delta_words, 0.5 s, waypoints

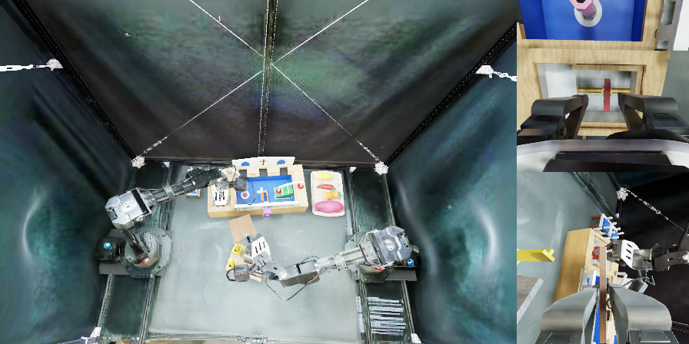R -16 1004 220, -57 50 65, -17 -85 50, 6. L -133 1157 431, 1 100 1, 9 1 -100, 35. Camera 1249, 2 90 43, 100 -3 0

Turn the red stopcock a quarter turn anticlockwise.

R right 0 tipaway 0 close 6 L left 1 down 9 near 5 tipnear 1 cw 1 tipleft 1 open 1
